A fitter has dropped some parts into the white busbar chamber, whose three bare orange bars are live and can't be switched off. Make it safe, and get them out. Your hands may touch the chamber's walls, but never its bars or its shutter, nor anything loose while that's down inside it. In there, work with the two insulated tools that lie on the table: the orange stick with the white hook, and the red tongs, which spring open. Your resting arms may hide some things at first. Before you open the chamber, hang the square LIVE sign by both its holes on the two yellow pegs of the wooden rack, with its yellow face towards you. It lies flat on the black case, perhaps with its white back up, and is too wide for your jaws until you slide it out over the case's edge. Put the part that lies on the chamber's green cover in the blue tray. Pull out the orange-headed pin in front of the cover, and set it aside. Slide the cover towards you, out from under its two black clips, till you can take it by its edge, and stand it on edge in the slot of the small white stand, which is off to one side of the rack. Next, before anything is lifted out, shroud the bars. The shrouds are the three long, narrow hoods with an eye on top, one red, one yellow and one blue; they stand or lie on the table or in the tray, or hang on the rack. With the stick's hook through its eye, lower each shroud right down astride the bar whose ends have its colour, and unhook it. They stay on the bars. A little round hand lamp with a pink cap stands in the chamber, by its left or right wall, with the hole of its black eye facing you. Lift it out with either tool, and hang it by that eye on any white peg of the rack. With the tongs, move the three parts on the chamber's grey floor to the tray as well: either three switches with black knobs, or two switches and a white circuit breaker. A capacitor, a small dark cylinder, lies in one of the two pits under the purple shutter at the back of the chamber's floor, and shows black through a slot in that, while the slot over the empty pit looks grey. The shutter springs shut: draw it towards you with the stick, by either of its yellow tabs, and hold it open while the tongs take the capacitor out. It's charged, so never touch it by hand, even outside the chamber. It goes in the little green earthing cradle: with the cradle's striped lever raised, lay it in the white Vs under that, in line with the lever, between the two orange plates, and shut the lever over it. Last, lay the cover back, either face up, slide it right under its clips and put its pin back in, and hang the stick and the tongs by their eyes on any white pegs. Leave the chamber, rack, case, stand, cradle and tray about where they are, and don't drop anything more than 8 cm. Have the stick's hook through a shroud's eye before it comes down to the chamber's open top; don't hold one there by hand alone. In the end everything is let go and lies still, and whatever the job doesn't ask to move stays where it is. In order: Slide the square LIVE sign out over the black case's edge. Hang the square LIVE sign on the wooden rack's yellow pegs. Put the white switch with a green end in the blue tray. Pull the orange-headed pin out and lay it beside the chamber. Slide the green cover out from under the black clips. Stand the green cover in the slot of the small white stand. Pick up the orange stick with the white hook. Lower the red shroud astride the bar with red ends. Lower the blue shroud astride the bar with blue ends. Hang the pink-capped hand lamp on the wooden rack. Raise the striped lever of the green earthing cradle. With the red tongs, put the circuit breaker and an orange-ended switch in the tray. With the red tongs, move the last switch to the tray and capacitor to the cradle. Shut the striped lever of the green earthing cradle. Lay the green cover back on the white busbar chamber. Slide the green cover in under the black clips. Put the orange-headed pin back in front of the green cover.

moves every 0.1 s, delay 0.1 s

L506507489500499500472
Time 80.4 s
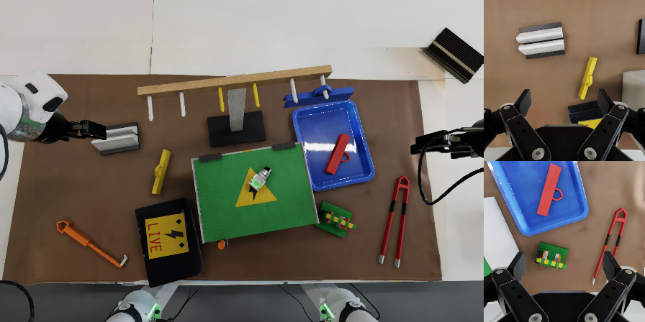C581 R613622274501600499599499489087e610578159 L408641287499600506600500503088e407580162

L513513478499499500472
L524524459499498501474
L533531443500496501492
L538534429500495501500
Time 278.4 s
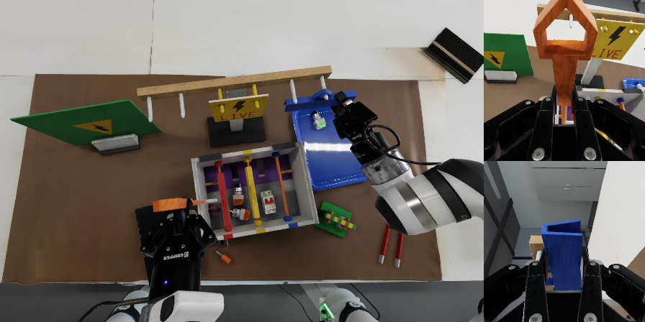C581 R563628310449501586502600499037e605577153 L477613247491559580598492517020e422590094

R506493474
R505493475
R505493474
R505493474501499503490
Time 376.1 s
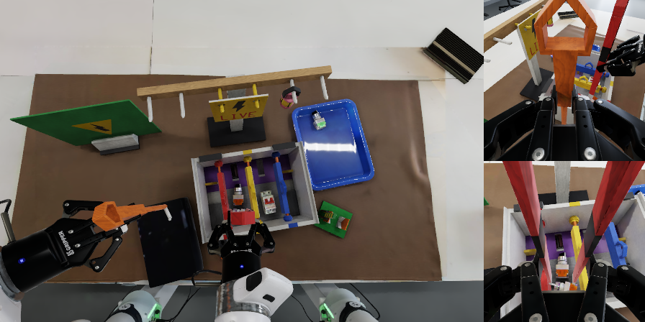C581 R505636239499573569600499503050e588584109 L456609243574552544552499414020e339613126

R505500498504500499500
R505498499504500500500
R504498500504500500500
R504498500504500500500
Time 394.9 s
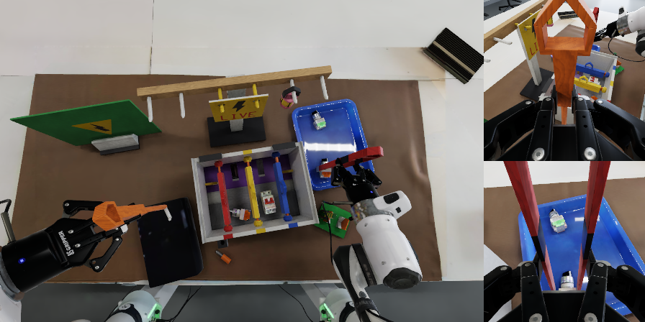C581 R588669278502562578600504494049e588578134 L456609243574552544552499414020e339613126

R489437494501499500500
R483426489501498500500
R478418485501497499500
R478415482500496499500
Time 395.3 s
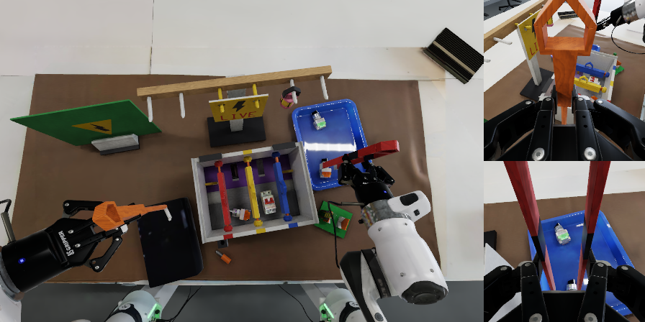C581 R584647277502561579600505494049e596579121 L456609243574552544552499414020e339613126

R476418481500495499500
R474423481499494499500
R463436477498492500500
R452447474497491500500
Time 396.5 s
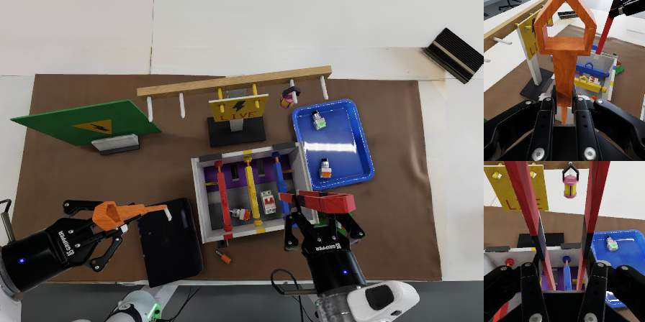C581 R535613249489557581599500513049e603587097 L456609243574552544552499414020e339613126

R484546490497496502500
R495546497497497503500
R500539501498497503500
R502532503498498502500
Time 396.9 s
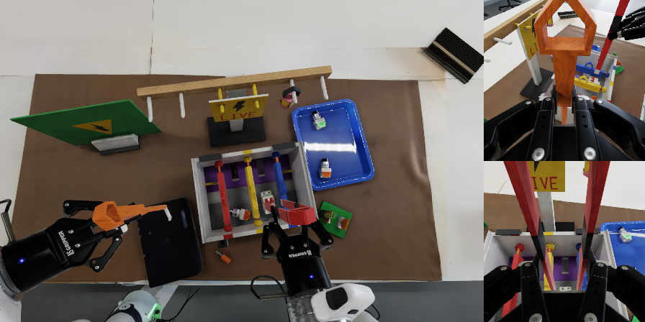C581 R529626244487559580599500516049e601588096 L456609243574552544552499414020e339613126

R501524504499498502500
R500519504
R499513504499498502500
R499509504499498502500
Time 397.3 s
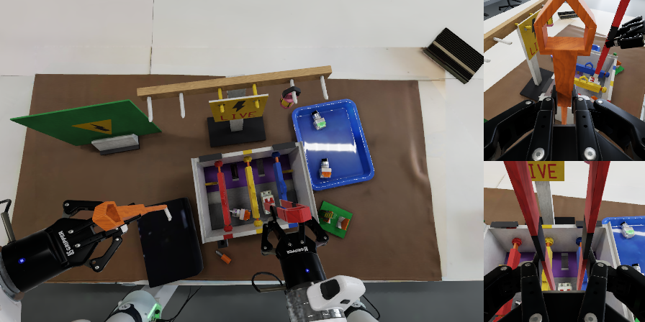C581 R529631244487559580599500516049e601588096 L456609243574552544552499414020e339613126

R499506504499498503500
R499505504499498503500
R499505504499498503500
R499505504499498502500
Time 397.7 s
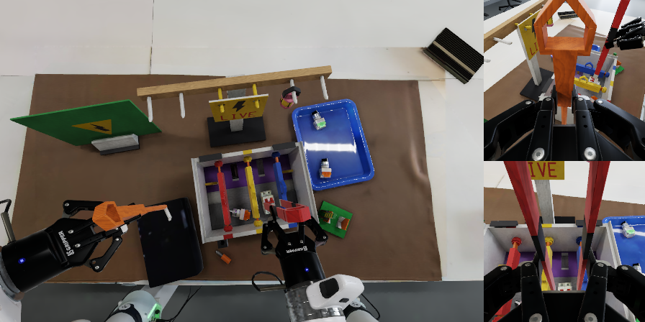C581 R529632244487559580599501516049e600588096 L456609243574552544552499414020e339613126

R499505504
R499504503
R498503503
R497502502
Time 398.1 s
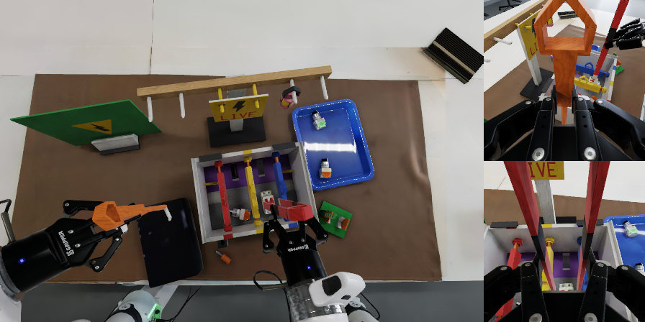C581 R530632245485559580599503516049e600588096 L456609243574552544552499414020e339613126

R497501502
R497501502
R497501501
R497500501
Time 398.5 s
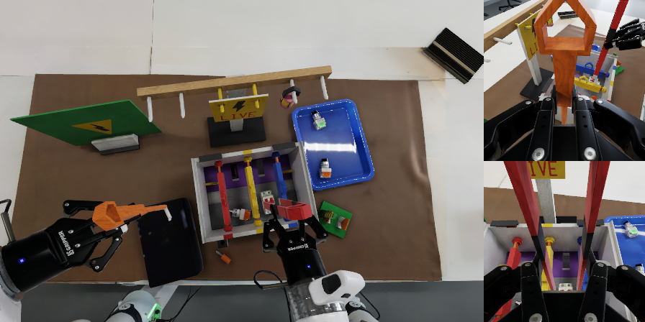C581 R530633245485559579598502517049e600588096 L456609243574552544552499414020e339613126

R498499501
R498498500
R498498500
R499498500
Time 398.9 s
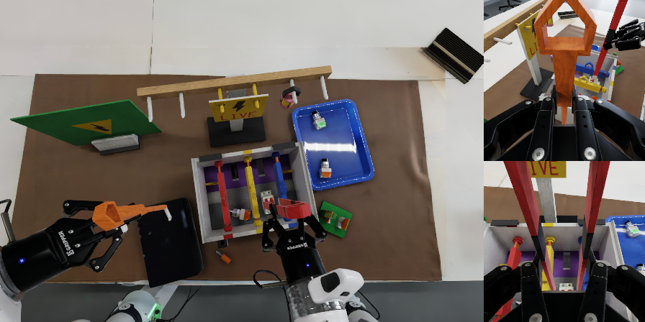C581 R529633245484559579598502518049e600587097 L456609243574552544552499414020e339613126

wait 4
R501502500
R501504500
R501505501
R501506501499499500500
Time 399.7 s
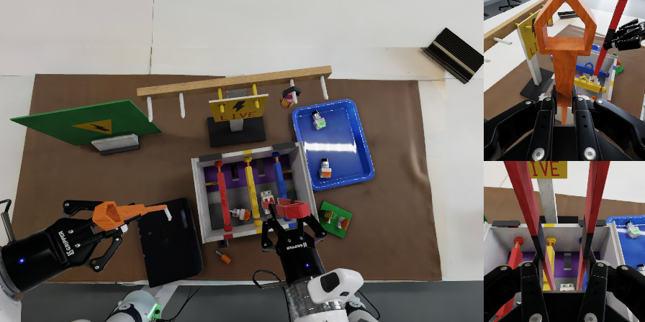C581 R529633245484559579598502518049e600587097 L456609243574552544552499414020e339613126

R501507501
R501507501
R501507501500498500500
R501507501
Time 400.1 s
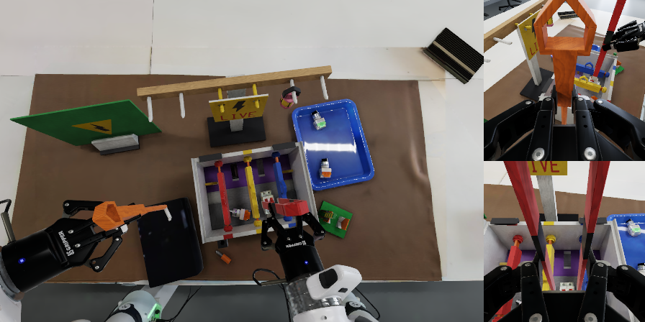C581 R529635246484560578598502518049e600586098 L456609243574552544552499414020e339613126

R501509499
R502512498500498500500
R503513496
R503514495
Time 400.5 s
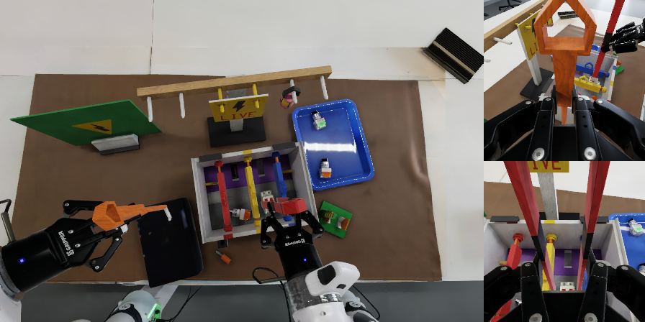C581 R529637246483561577598502520049e600586099 L456609243574552544552499414020e339613126

R502513495
R501513495
R500510495
R500508496
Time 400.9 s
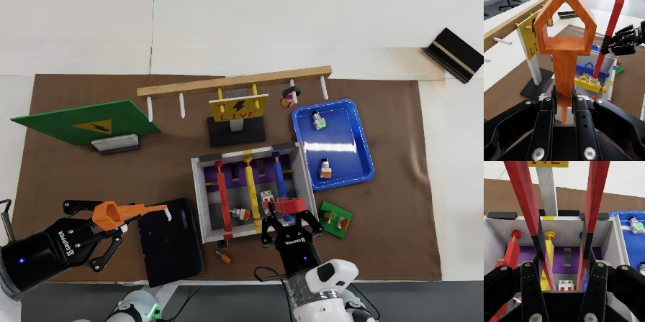C581 R529639246483561577598502520049e600586100 L456609243574552544552499414020e339613126

R500506496
R500505497
R500504497
R500504497
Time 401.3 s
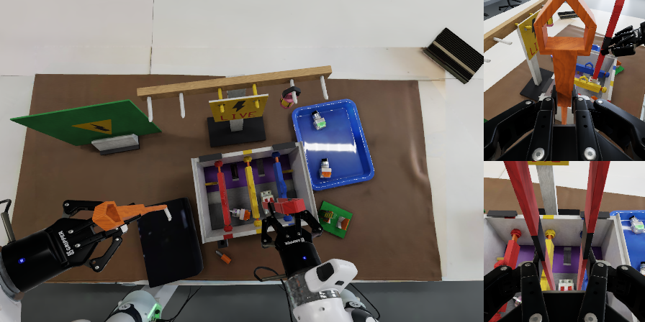C581 R529640246483561577598502520049e600586100 L456609243574552544552499414020e339613126

R501504497
R501503497
R501501498
R501499498
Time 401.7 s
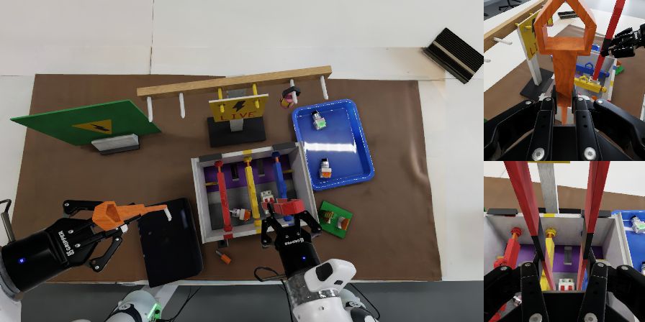C581 R529641245482561577598502521049e600586100 L456609243574552544552499414020e339613126

R501498498
R501498498
R501498498
R501498499
R501498499
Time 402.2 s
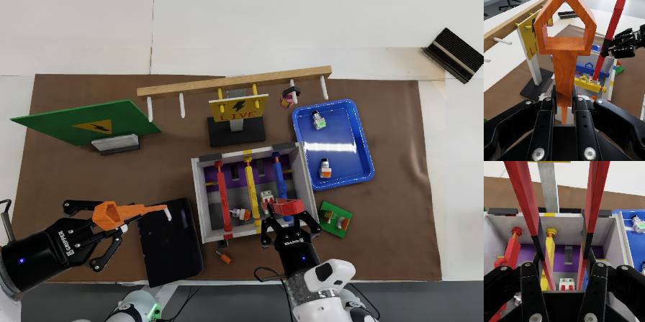C581 R529641245482561577598502521049e600586100 L456609243574552544552499414020e339613126

R502498499
R502498499
R502498499
R502498499
R502498500
R502498500
R502499500
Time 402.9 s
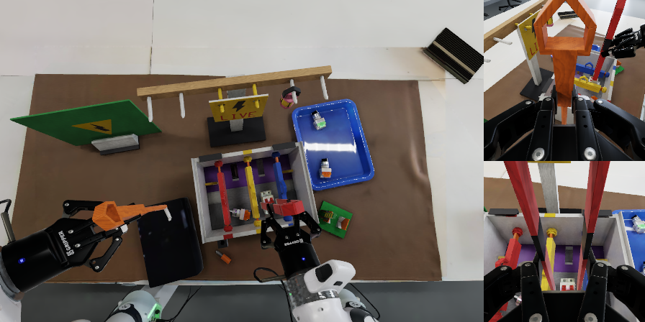C581 R529641245482561577598503521049e600586099 L456609243574552544552499414020e339613126

R502499500
R502500500
R502501500
R502501500
R502503500
R501504500
